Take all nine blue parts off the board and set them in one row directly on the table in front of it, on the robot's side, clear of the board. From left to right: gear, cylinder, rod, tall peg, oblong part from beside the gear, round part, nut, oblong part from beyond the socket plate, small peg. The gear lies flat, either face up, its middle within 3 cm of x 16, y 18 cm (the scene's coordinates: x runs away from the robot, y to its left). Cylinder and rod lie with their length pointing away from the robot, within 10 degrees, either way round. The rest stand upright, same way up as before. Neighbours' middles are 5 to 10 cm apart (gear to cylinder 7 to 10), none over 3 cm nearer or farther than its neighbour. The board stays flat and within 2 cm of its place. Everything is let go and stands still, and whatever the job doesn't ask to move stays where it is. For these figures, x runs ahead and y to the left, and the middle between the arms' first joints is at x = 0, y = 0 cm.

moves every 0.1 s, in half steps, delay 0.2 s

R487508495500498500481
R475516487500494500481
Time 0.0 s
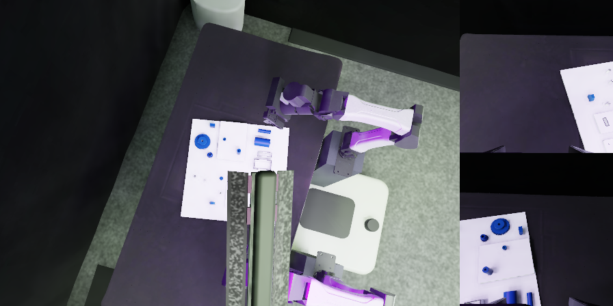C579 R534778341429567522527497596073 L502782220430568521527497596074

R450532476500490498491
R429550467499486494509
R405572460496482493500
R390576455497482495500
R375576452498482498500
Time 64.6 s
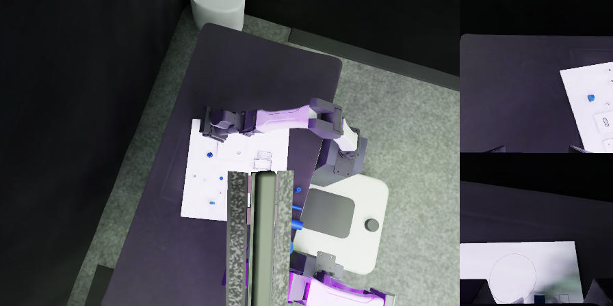C579 R483825334430571509512499599026 L502782220430568521527497596074

R502502500500500500494
R502502500500500498492
R502504500500500498492
R504504499500500498492
R504488499
R504472499
R504444499
R508418498
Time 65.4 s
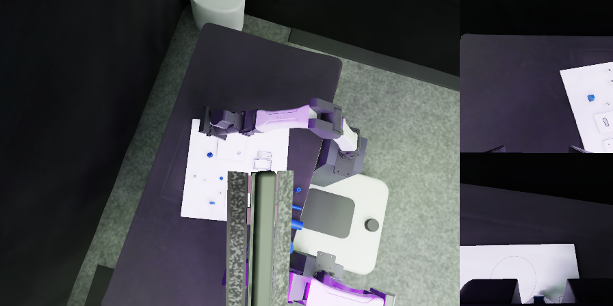C579 R483824335429570509512499599009 L502782220430568521527497596074

R542404485502498498492
R575392469502496498492
R618408451501492496492
R643432435501488496492
R660472428500486492492
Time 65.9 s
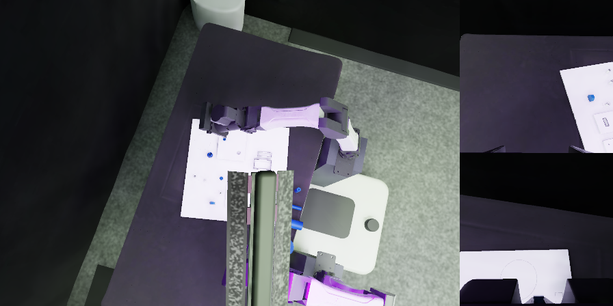C579 R487808332428569509511499599009 L502782220430568521527497596074

R663498429500484490492
R659508432500484492492
R653504433501482494492
R651498434501480496492
R649496434500478498492
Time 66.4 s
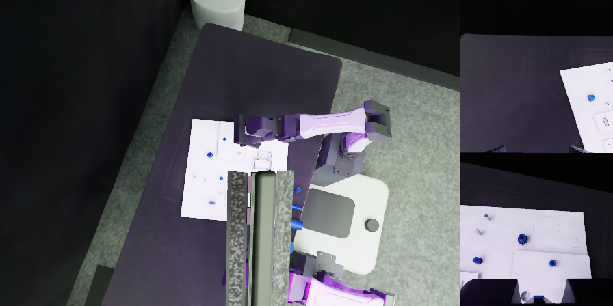C579 R517804318429571501500499600009 L502782220430568521527497596074

R654502435501474496492
R658512436501472494492
R658526438502466491492
R659538442504464489492
R653562450505460487492
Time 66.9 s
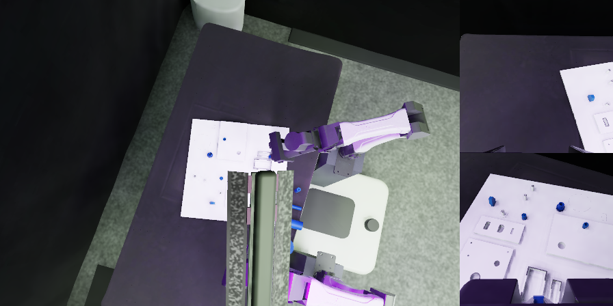C579 R544801303427567486480499598009 L502782220430568521527497596074

R642580456505460487492
R605604477507472486492
R570614491507482486492
R536600504506494490492
R513576503
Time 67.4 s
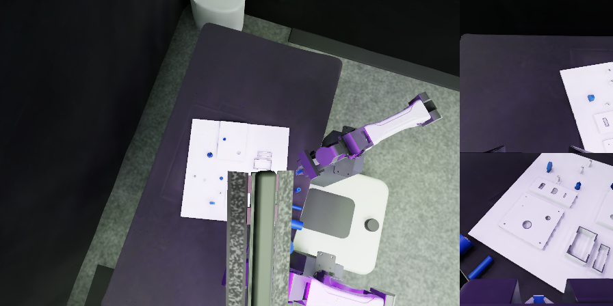C579 R567813293436570469456499590009 L502782220430568521527497596074

R498544500
R493524497497500507492
R493516497497500507492
R498518498
R505522503
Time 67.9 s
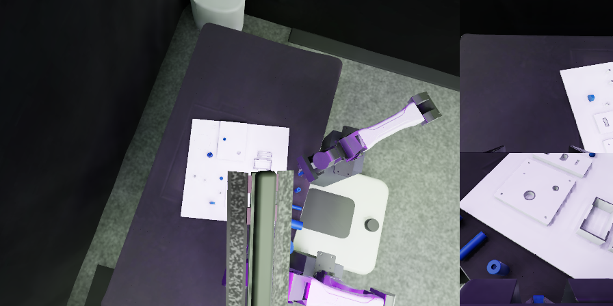C579 R568823293437572470456499590009 L502782220430568521527497596074

R507524505
R507522505
R507520505
R509520504
R509518504
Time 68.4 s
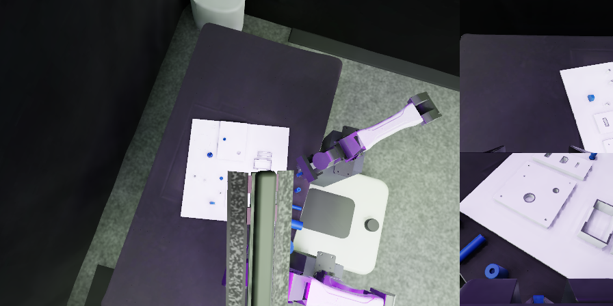C579 R568825293437571470456499590009 L502782220430568521527497596074

R509518504
R509516504
R510516506
R511516506
R511516506
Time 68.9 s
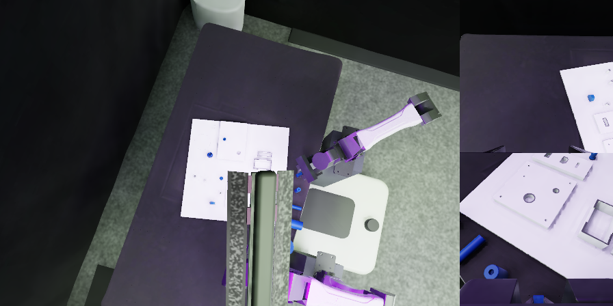C579 R567825293436571470456499590009 L502782220430568521527497596074

R511516506
R511516506
R511516506
R509514504
R505506503
R502504502
R502504502
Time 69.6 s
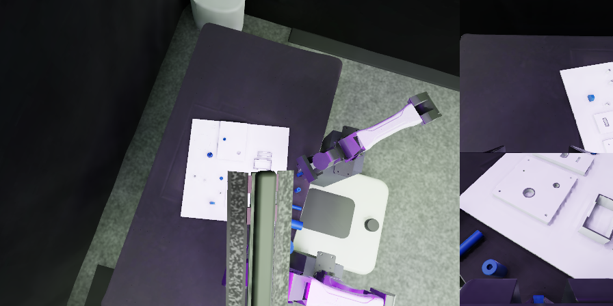C579 R568827294437571470456499590009 L502782220430568521527497596074

R502504502
R502504502
R502504502
R502504502
R502502502
R502502502
R502504502
R502504502
R502504502
R502502502
R504504501
R502502502
R502502502
R502502502502500498521
R502502502502500498521
R502502502502500498519
R504504501
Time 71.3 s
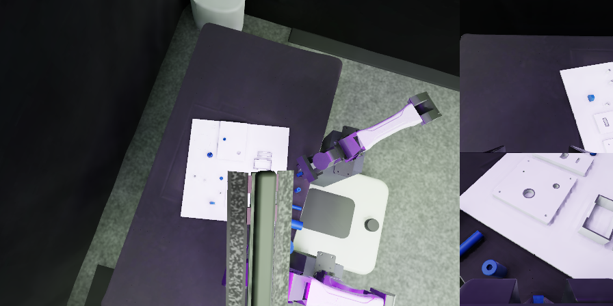C579 R568827294436571470456499590030 L502782220430568521527497596074

R502502502
hold
R502502502
hold
R502486502
R502472502
R502440500
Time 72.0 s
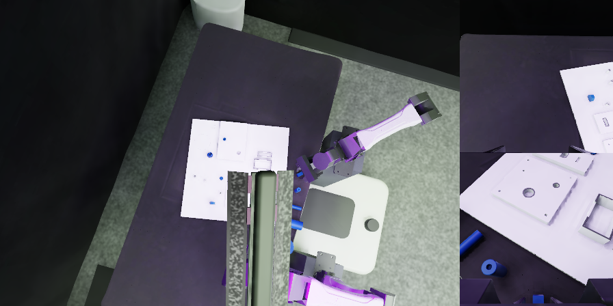C579 R569827294437572470456498590028 L502782220430568521527497596074

R495406497
R464388504497508505500
R442392515498518502500
R406428531500528500509
R384462540501532496509
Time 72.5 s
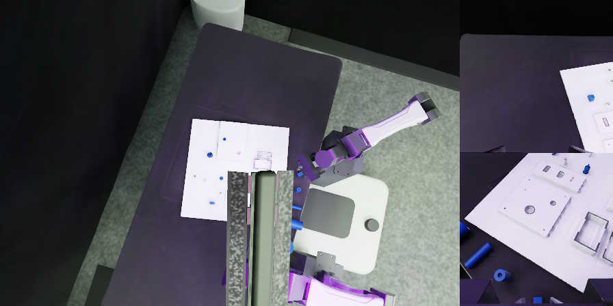C579 R564811294434569472460499591028 L502782220430568521527497596074

R368482542500532498505
R351478537497528507500
R335464532496524517500
R324458531495520522500
R323460533497518521500
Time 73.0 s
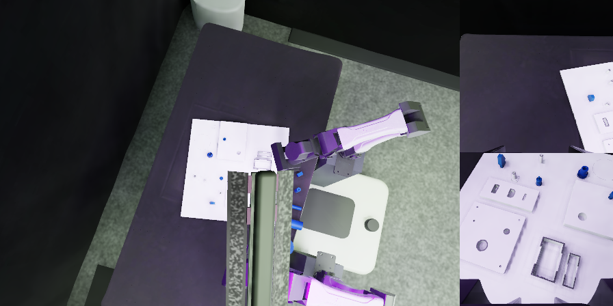C579 R544812302438578488479498598038 L502782220430568521527497596074

R327466534498516519500
R333476533498514517500
R341484533498512517500
R360496527499508515500
R380502522499506513500
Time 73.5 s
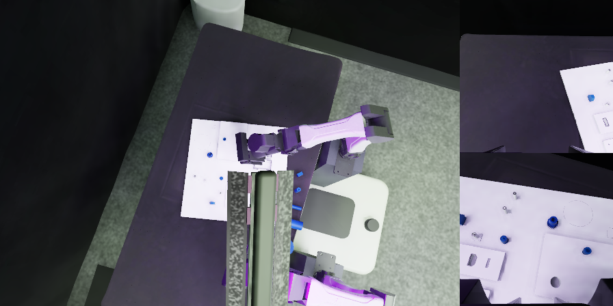C579 R510811310433574496493499600038 L502782220430568521527497596074

R408506512500504510500
R426506508500502508500
R450498507500502508500
R464488506500502508500
R475484508500502508500
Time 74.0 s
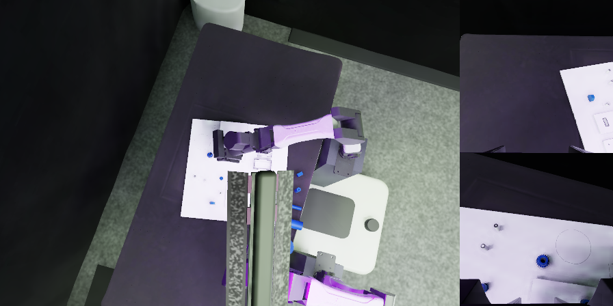C579 R495816312432573498495498600038 L502782220430568521527497596074

R477482507500502508500
R477482507500502508500
R477482507500502508500
R477482507500502508500
R477482507500502508500
R479484507500500508500
R487492505
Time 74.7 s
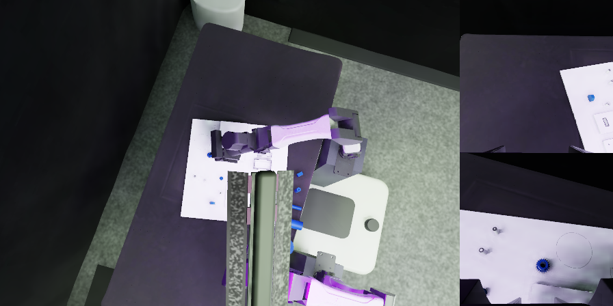C579 R494815312431572498496498600038 L502782220430568521527497596074

R496500501
R500504498
R502504498
R502504498
R502504498
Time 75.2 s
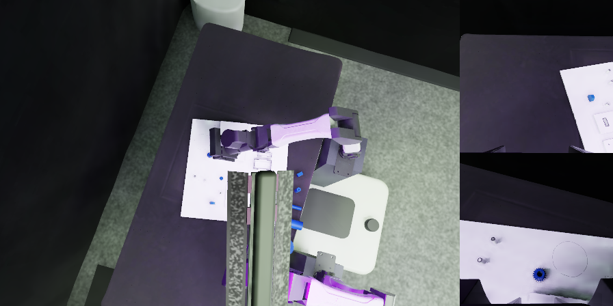C579 R492814313429570498496498600038 L502782220430568521527497596074

R502504498
R502504498
R502504498
R502504498
R502504498
R502504498
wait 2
R488514501
R474526502
R476524503
R474520504
R474512504
R468506503499502504500
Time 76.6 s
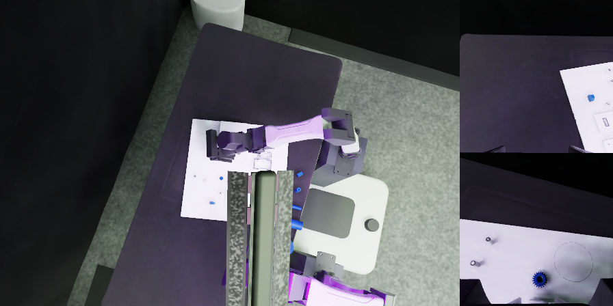C579 R489820313431572499496498600038 L502782220430568521527497596074

R470506505
R479506505
R482504504
R482504504
R482504502
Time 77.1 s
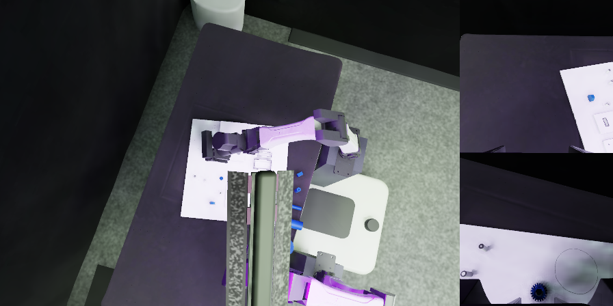C579 R485823313430572499496498600038 L502782220430568521527497596074

R482506502
R486504501
R490500502
R492494502
R492492502
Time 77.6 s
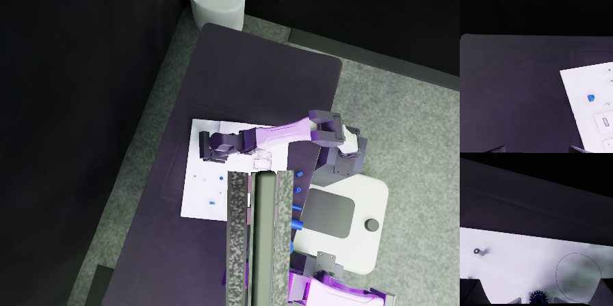C579 R483825313430572499496498600038 L502782220430568521527497596074

R494492501
R494494501
R497496503
R497496503
R496496501
R497496503
R497496503
R496496501
R496496501
R497496503
R497496503
R497496503
R497496503
R497496503
R497496503
R496496501
R498496498
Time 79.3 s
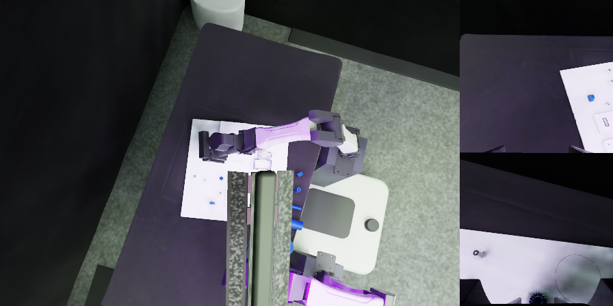C579 R483824313430571499497498600038 L502782220430568521527497596074

R498496498
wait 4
R498498498500500502463
R498498498500500502463
R500500500500500500478
R502500500500500500489
R502500500500500500489
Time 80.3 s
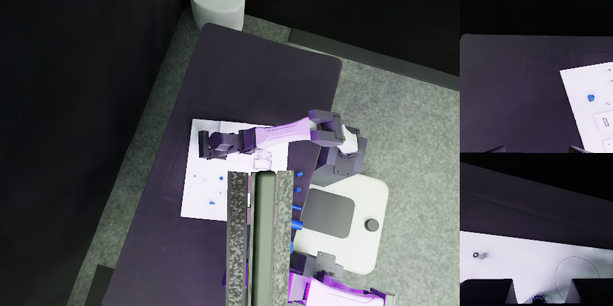C579 R482824313429571499497498600012 L502782220430568521527497596074

R502500500500500500489
R502484500
R502468500
R502434500
R506408499
R551394497
R598390497
R648412494499498496490
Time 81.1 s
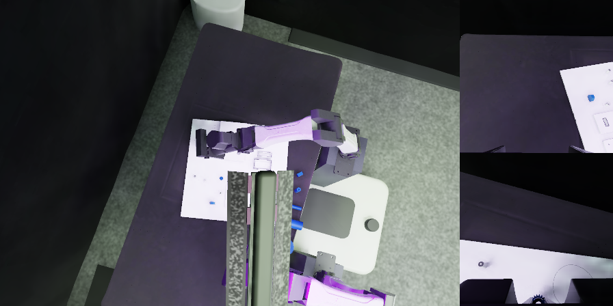C579 R480815313428570499497498600012 L502782220430568521527497596074

R672442493499498494490
R682480490500496492490
R682506488500496490490
R679512485500494492490
R675506484501494494490
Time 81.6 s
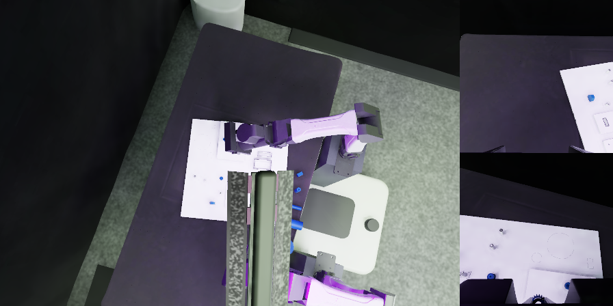C579 R510802314428569498496498600012 L502782220430568521527497596074

R673500484501492496490
R673502486499492496490
R677518487500490492490
R682534490499488488490
R676560490501486485490
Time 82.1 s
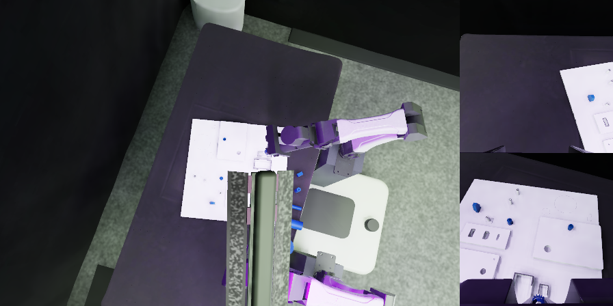C579 R542799311426567494491498600012 L502782220430568521527497596074

R672582493502486483490
R632610493502488481490
R592626498504492481490
R552618503502496481490
R531598501501498485490
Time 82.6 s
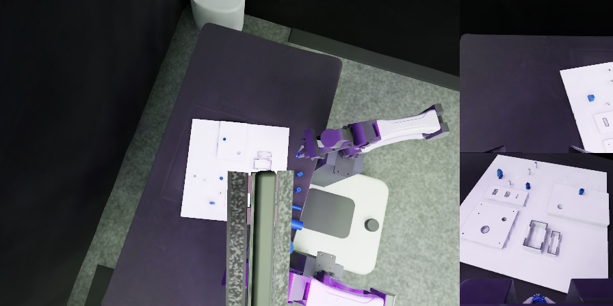C579 R566807309426566488483498599012 L502782220430568521527497596074

R510556498
R497530497
R495518497499498506490
R498520498
R503522497
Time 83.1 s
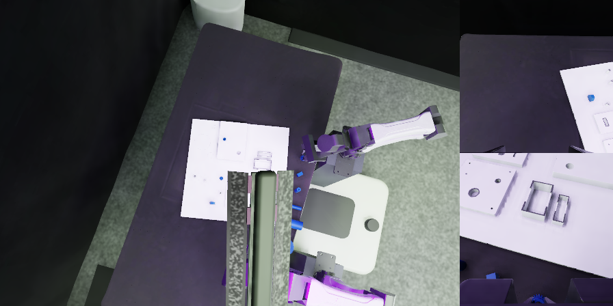C579 R571822310432572489482498598012 L502782220430568521527497596074

R506524499
R506522499
R506520499
R506520499
R506520499
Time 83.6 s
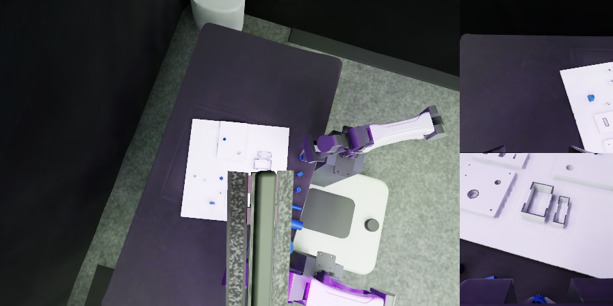C579 R570823309431571488482498598012 L502782220430568521527497596074

R508518498
R508518498
R508516500
R508516500
R510518500
R510518500
R508518500
R508518500
R508516500
R510518500
R510518500
R510518500
R510518500
R510518500
R508514500
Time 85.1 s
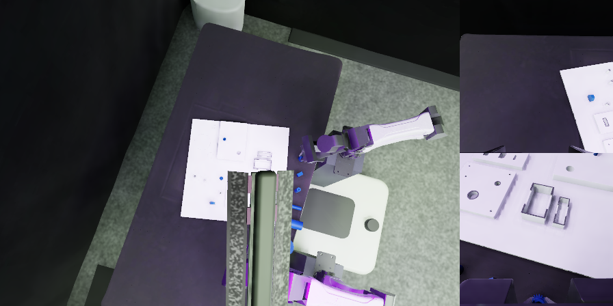C579 R570824309430570488482498598012 L502782220430568521527497596074

R506510501
R506510501
R506510501
R506510501
R506510501
R506510501
R506510501
R506510501
R504506499
R502504500
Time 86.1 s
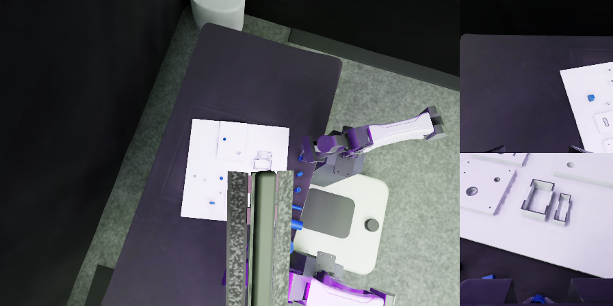C579 R571825309430571488482498598012 L502782220430568521527497596074

hold
hold
R502502500500500500521
R502502500500500500521
R502502500500500500519
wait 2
